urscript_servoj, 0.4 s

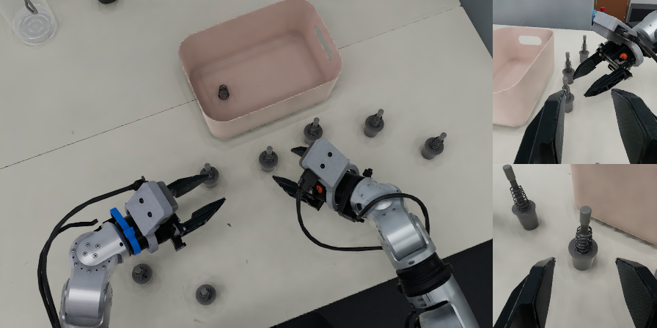R joints -11 -30 0 -15 17 39 33, 328 -137 57, 69 54 -48, 61 -79 -1, 50. L joints -32 32 -12 -14 -29 36 -50, 298 -7 159, 24 -95 -18, -97 -25 2, 35. Camera 73 17 954, 29 -10 -95, -32 -95 0
servoj([-0.1842, -0.5241, 0.0003, -0.2635, 0.2923, 0.6889, 0.5735]) # right
rq_move(99) # right
servoj([-0.5600, 0.5507, -0.2045, -0.2383, -0.5006, 0.6351, -0.8748]) # left
rq_move(145) # left

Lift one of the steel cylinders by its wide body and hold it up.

servoj([-0.2855, -0.4315, 0.0913, 0.0262, 0.2117, 0.4987, 0.5696]) # right
rq_move(100) # right
rq_move(147) # left
